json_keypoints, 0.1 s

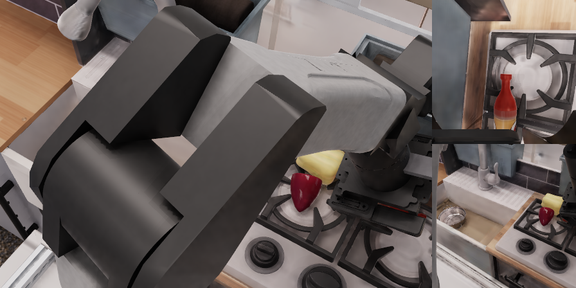R 395 -104 200, 30 -31 -90, -95 -9 -29, 59. Camera 5 -127 775, 50 30 -81, 52 -85 0
{"arm": {"points": [358.9, -67.2, 308.2, 432.9, -100.5, 211.4, 358.1, -107.3, 188.4]}}

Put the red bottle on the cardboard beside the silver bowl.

{"arm": {"points": [362.2, -72.4, 299.0, 433.1, -108.9, 201.0, 357.2, -113.9, 179.8]}}
